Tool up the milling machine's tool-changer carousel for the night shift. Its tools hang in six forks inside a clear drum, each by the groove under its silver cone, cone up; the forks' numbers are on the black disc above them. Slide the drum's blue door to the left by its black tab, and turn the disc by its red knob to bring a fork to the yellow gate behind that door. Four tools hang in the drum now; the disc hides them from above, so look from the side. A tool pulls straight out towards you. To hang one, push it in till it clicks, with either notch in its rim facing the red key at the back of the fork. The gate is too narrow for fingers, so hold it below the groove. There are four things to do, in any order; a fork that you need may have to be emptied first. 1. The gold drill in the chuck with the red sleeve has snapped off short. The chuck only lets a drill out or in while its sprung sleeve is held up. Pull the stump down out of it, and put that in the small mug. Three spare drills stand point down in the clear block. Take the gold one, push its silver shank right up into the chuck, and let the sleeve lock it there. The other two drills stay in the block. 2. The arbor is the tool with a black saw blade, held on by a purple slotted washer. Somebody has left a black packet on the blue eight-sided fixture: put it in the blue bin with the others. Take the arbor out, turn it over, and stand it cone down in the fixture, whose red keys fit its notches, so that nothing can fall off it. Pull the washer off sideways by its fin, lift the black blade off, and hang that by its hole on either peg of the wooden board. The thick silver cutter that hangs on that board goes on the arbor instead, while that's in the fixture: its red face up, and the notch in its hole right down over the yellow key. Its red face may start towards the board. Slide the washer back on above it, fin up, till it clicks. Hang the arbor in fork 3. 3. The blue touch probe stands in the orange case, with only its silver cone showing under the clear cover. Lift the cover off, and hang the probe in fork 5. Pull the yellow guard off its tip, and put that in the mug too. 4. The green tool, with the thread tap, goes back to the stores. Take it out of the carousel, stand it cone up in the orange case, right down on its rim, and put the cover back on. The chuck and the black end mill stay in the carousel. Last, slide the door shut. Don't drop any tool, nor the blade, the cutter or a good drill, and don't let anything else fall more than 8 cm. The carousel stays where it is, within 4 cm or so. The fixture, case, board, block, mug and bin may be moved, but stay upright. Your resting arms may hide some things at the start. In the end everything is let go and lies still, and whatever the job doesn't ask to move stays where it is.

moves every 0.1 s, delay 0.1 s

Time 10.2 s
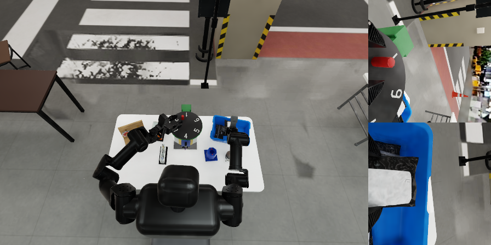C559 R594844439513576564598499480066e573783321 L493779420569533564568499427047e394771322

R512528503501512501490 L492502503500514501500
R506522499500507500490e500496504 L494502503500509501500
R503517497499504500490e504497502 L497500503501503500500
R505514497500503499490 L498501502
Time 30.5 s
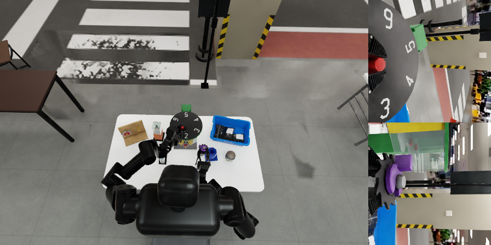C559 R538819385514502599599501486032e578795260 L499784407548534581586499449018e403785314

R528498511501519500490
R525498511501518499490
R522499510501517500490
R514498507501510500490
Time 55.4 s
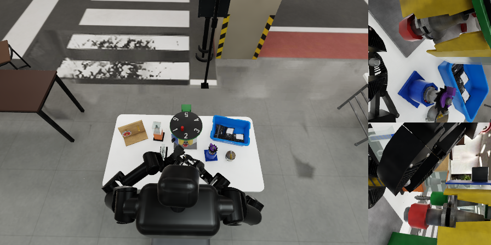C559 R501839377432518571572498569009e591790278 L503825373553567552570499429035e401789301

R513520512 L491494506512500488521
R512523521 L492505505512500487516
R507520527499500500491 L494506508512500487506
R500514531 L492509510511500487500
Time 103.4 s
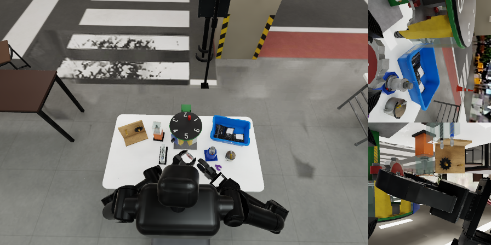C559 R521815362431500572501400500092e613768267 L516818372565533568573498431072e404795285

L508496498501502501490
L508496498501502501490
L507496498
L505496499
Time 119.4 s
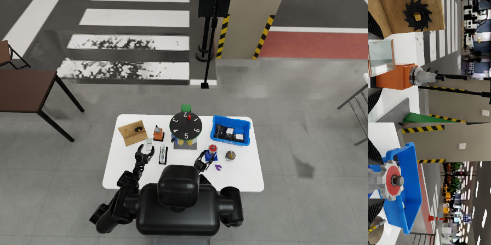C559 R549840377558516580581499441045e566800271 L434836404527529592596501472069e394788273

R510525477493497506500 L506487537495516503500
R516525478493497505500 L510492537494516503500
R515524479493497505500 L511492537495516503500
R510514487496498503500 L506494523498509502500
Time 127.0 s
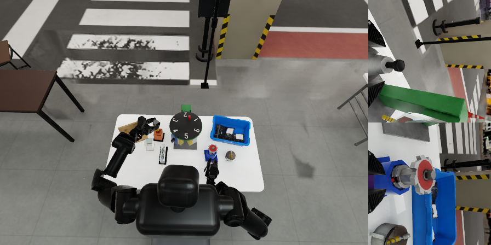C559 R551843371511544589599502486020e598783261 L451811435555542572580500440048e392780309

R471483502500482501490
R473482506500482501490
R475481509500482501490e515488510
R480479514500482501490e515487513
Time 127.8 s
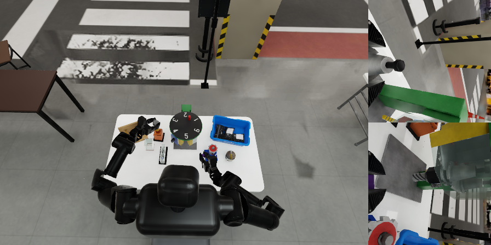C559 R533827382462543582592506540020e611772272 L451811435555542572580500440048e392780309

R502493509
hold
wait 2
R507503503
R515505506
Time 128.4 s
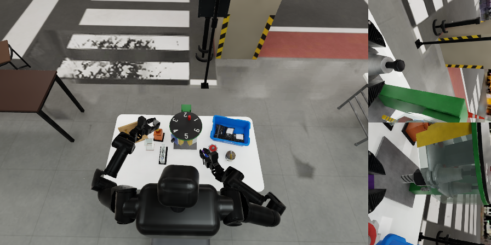C559 R533827383461543582591506541020e612771274 L451811435555542572580500440048e392780309

R520506508
R520506508
R518504507
R516501507
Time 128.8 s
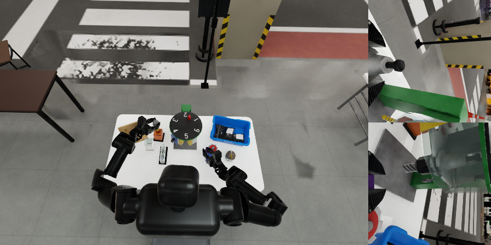C559 R541828387461543582591506541020e613769275 L451811435555542572580500440048e392780309

R516501506
R516501506
R511501504500500500514
R505501502500500500513
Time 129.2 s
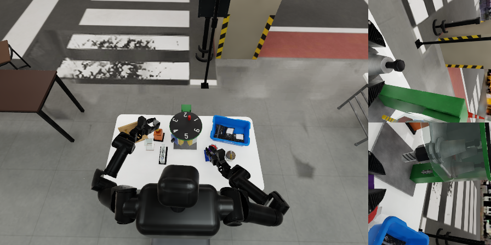C559 R545829388461542582591505541021e614768275 L451811435555542572580500440048e392780309

R501501500500500500510
hold
R503498496500500499540
R505495492501500497540
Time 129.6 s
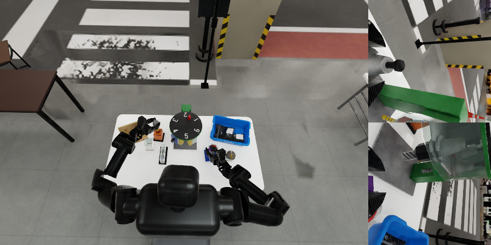C559 R545828388461542582591505541039e615766275 L451811435555542572580500440048e392780309

R507493491501501496540
R505492490501500497537
R509501498501500499525
R515512507500500499515
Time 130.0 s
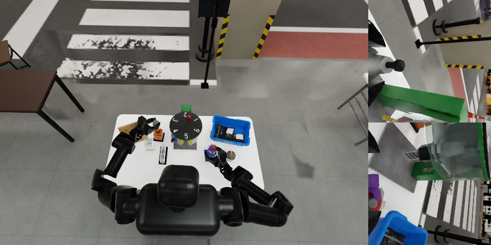C559 R548827385463543582591501541089e617764274 L451811435555542572580500440048e392780309

R516519510500500499506
R514519510e491515498
R506522508
R501521510
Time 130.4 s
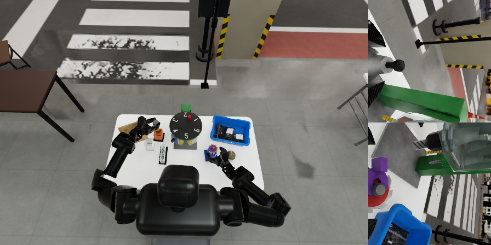C559 R553835389463543582591500541095e614768274 L451811435555542572580500440048e392780309

R495512514
R494505516
R494499516
R495500512
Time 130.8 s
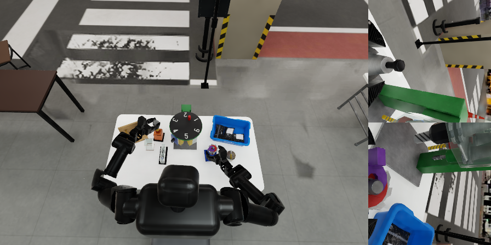C559 R551838395463543582591500541095e610773276 L451811435555542572580500440048e392780309

R496500507
R500499501500500500484
R503498496500500500484
R504497494500500500487
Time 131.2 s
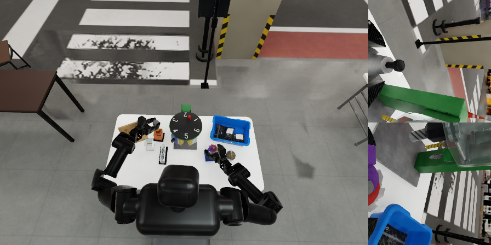C559 R551838395463543582591500541085e609774277 L451811435555542572580500440048e392780309

R504497496500501500494
R504497497500500501480
R505496498500500501481
R504497499500500500484
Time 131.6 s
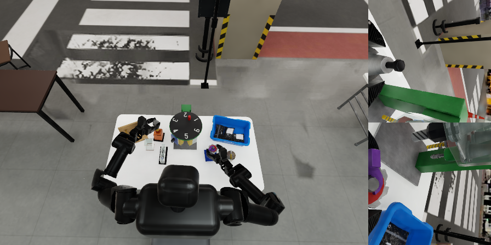C559 R553837394463543582591501541072e611773276 L451811435555542572580500440048e392780309

R501499500500500500489
R501499501500500500489
R500499501500500500489
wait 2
R500499501500500500521 L506497487
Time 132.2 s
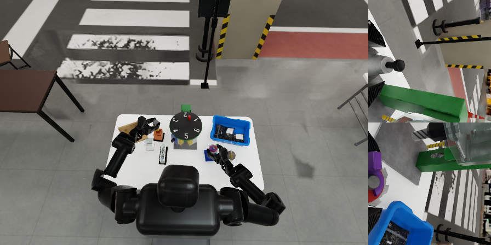C559 R553837394463543582591500541072e611772276 L451811435555542572580500440048e391780308

R500499501500500500521 L512494475
R500499500500500500517 L513494467499502500490
R500500499500500500508 L512495467
R504496491 L510496467
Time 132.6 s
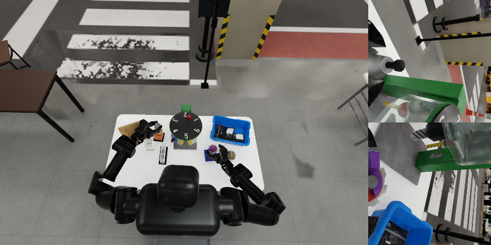C559 R553836394463543582591501541092e613770275 L457808423556542572579499439048e388780301

R508492482 L511498466500502500490
R509490478 L509500465
R508490477 L509500466
R497486477505498503462 L510501465500502500490
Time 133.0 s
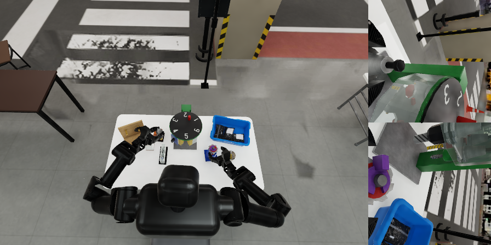C559 R556832387463543583591500541092e615766272 L460807411556542571578500438048e385780293

R486483477511496505462 L510502465
R476491478509497505466 L510503466
R472497481507498505482 L512503465500502500490
R467497484506497504495 L513504466
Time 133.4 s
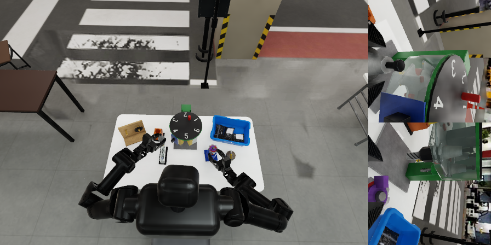C559 R548826379457528586590501545055e615766267 L465808398558541570577500436048e382779285

R468499485505498503500 L514505467499502501490e499501480
R468498487505498504500e483520487 L517505468e502503482
R467498487505498504500e481521487 L519504470500502500490
R468499488505499503500 L523506472
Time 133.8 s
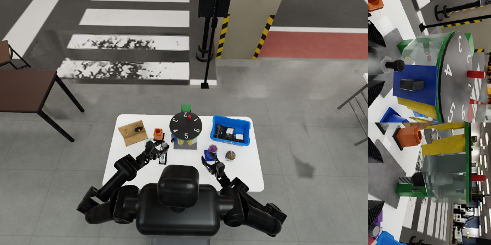C559 R535825374453519586588501547054e609773263 L471809386559542569576500435048e382779279

R468498488505499503500 L526506474
R467498487505498503500 L530504478499502499490
R468498488505498503500 L532503481
R468497487504498503500 L534501487
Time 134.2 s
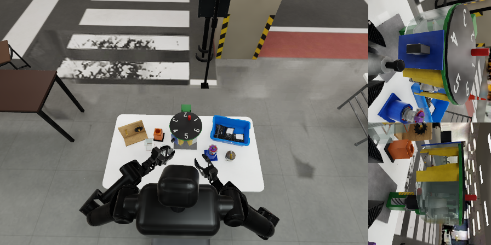C559 R521824368450510586587501550054e601781259 L484812377560542568575500434048e387784277

R468496487505498503500 L535500489500502500490
R480497492503499502500 L522499493
R483498492502499502500 L519498496
R482495491504499502500 L520500498
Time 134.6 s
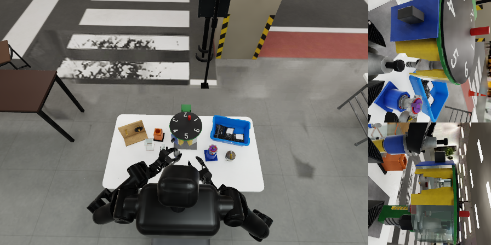C559 R514822365449504586586501551054e596784258 L492812376561543567574500433048e392788279

R480495490504499502500 L523499497
R489498495 L512500499
R496499498 L510499500
L510500500
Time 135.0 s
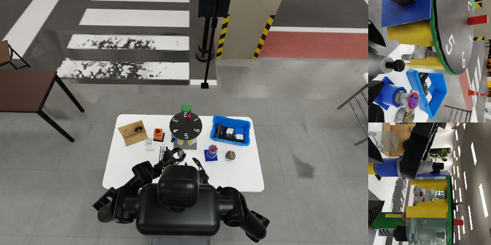C559 R509821363448501586586500552054e593786257 L499811375561542567574500433048e397791282

L512500499
L509501499
L508500500
L507500500
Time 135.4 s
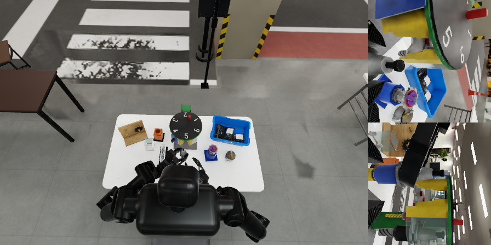C559 R509821363448501586586500552054e593786257 L503811375561542567574500432048e400793283

L507500500
L507501500
L504500500
hold
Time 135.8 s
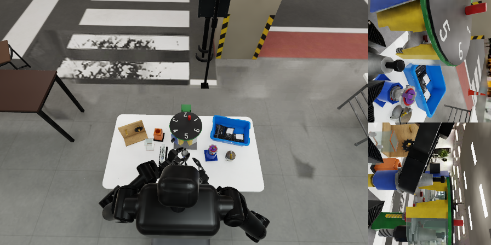C559 R509821363448501586586500552054e593786257 L505811375562542567574500432048e402794284

hold
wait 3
R494501508
R489501517
R488500520
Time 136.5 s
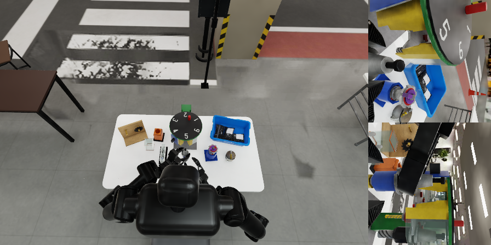C559 R506821365448500586586500552054e591788259 L505811375561542567574500432048e402794284

R491500517
R492501514
R496501508
R497501506
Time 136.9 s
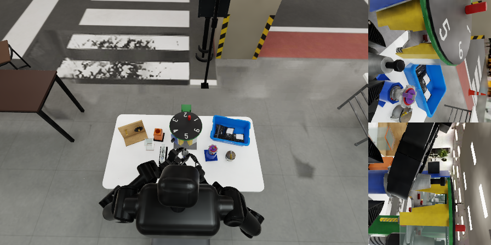C559 R503821371448500586586500552054e588791262 L505811375561542567574500432048e402794284

R496501506
R496501508
R496501507
R496501507
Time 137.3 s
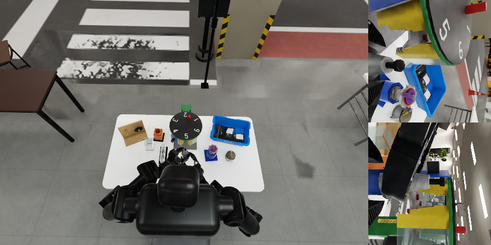C559 R502821373448500586586500552054e586792264 L505811375561542567574500432048e402794284

R496501507
R498501505
R499501502499499500469
R500501500499499500469
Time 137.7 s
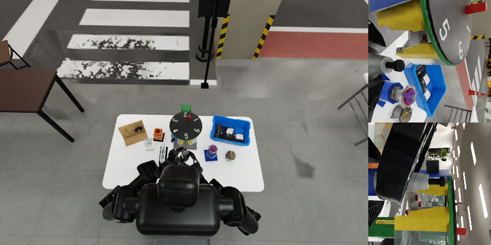C559 R500821375448501585585500552048e585793265 L505811375561542567574500432048e402794284

R501500500500500500476
R500501500500500500487
R500500500500500500487
R500500500500500500487
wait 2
L500500500500501500521
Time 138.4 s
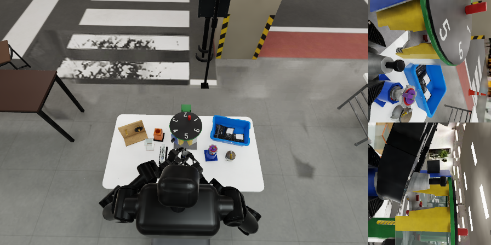C559 R500821375448501585585500552036e586792265 L505811375562542567574500432049e402794284

L500500500500501500521
L500501500500500500518
L499503499500500500508
L493498492
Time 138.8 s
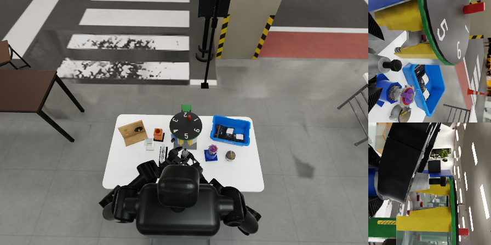C559 R500821375448501585585500552036e586792265 L505810376562541567573500432068e401794283

L486494485
L483489483
L483490483
R500499504500496500490 L490480495500497500480
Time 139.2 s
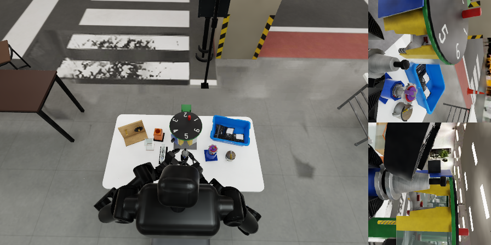C559 R500821375448501585585500552036e586792266 L500807369562542566573500432068e398792281

R500499507500492500490 L497470506500495500480
R502499511500491500490 L502461513502494499484
R503499508501495500490 L501474510502496499493
R503498508501495500490 L502476513502495499500
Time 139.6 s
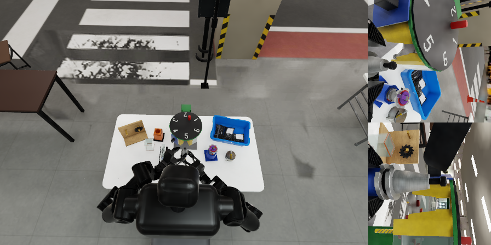C559 R500821377438501578578501562036e588791270 L499795372556542571578500438049e406796284

R501500508500492500490 L501474518501492500500
R502498511500492500490 L504465522502491498500
R503498517501496500490 L505470526502489498500
R503499523 L506476530502487498500e539504528
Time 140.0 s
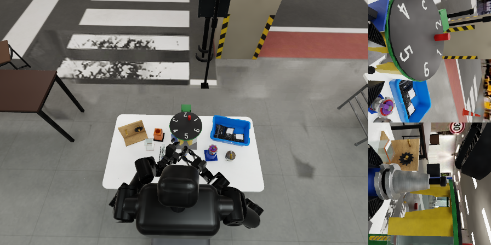C559 R500821382431500572572501569036e589792275 L499784382545540580587500451049e420799292

R503499525 L508483531502487498500e529499528
R503499525 L509489532502488499500
R503499516 L512493531501488499500
R502499507 L512495531501488499500
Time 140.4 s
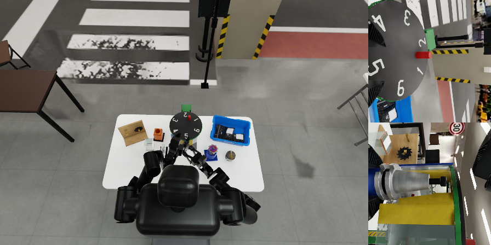C559 R500821389431500573573501569036e587793279 L501780393531538587594500466049e431799300

L513498531501488499500e516492525
L513499531501488499500e512490527
L513501529501489500500
L512500523501491500500
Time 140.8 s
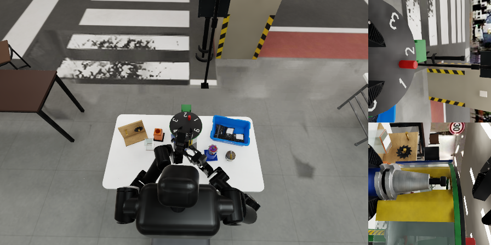C559 R500821389431500573573501569036e587793279 L505779406515536592599500484049e439797308

L511501518501493500500e508491518
L506501511501496500500e496492518
L504501510501497501500
L504500510500496500500
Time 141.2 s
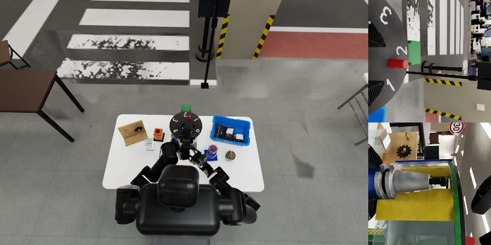C559 R500821389431500573573501569036e587793280 L507780411508535593600500492049e442794314

L505500509500496500500e500492514
L504500508500497500500e494491516
L502500509501498501500
L504500507501497500500
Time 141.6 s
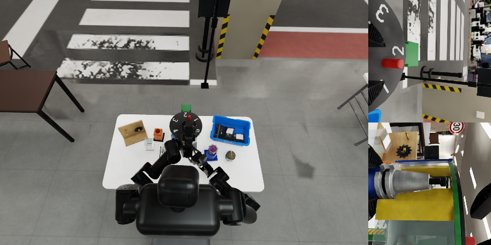C559 R500821389431500573573501569036e587793280 L509780415504535594600500496049e442791318

L504501507501497500500
L504500505e497492512
L502500503e494493511
L499499503
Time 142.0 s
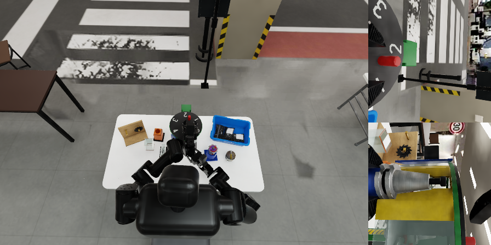C559 R500821389431500573573501569036e587793280 L510779417501534594600499499049e442790320

hold
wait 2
L499504509
L498507517
L497505513
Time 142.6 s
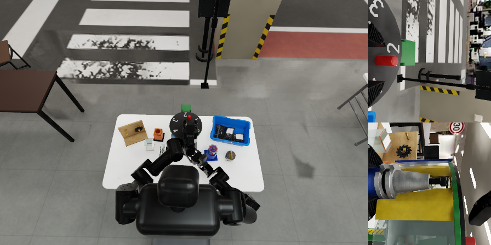C559 R500821389431500573573501569036e587793280 L510781420502534594600500498049e441788323

L497504512e493491512
L499504513e492489515
L498504514
L501502507
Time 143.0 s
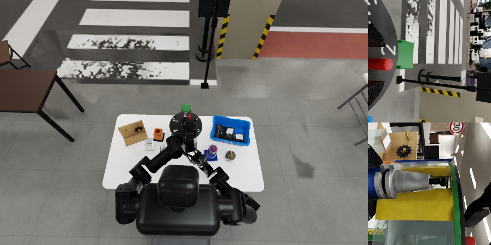C559 R500821389431500573573501569036e587793280 L509783425501534594600499499049e439786326

L501502506
L501502507e495491510
L501502507e494490512
L499501507
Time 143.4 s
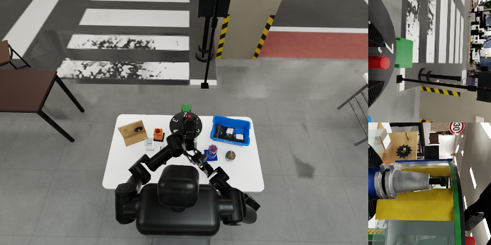C559 R500821389431500573573501569036e587793280 L509784427501534594600499499049e438784328

L500501505
L500502504
L500501503500499500465e496493507
L501500501500499500465e495492508
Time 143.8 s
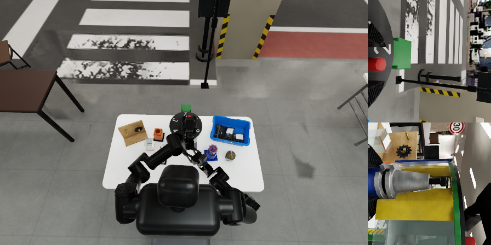C559 R500821389431500573573501569036e587793280 L509784429501534594600499499042e437782330

L500499501500500500472
L500500500500501500489
L502500499500500500495
L503500498500500500495
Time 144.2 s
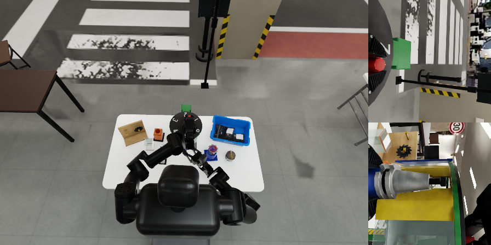C559 R500821389431500573573501569036e587793280 L509784429501534594600499499019e436781332

L503500498500500500495e498496504
L503500499500501500505e497496504
L503500499
L502500499
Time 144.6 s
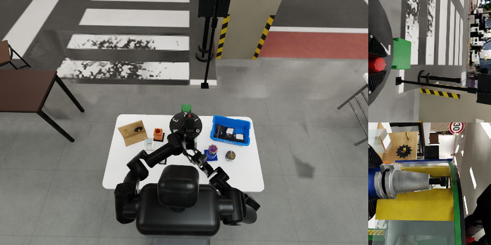C559 R500821389431500573573501569036e587793280 L509784429500534594600500500019e435780333

L502500499
hold
hold
hold
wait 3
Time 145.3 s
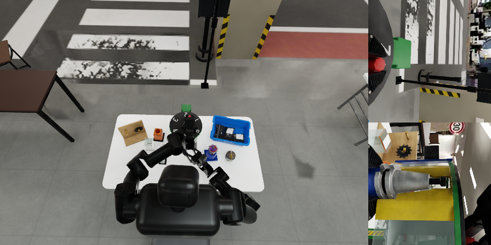C559 R500821389431500573573501569036e586793280 L510784429501534594600500499019e435780333

hold
R499500502500501499490
R498500504500502499490
R498498502
hold
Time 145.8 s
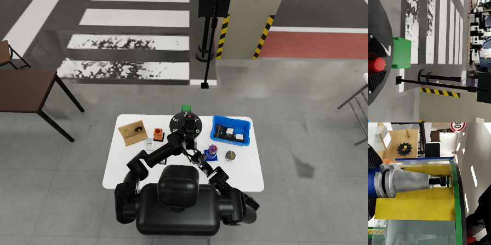C559 R500821390433501574574501567036e586793280 L510784429501534594600500499019e435780333

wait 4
R500501501
R500501502
R500500503
R499500504
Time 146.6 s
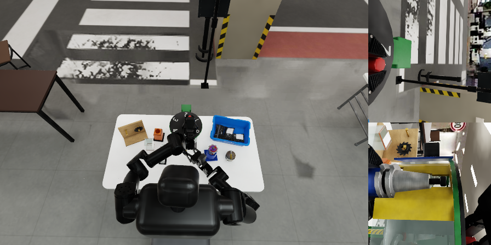C559 R500821391433501574574500567036e586793280 L510784429501534594600499499019e435780333

R500500504
R500500504
R500500502
hold
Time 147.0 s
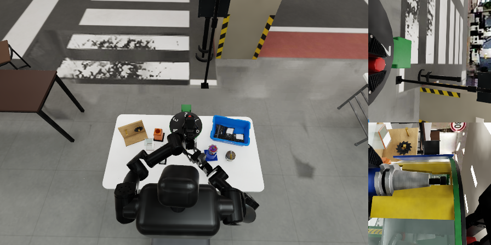C559 R500821392433501574574500567036e585793281 L510784429501534594600499499019e435780333

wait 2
R501500505
R501500509
R501500508
R501500507
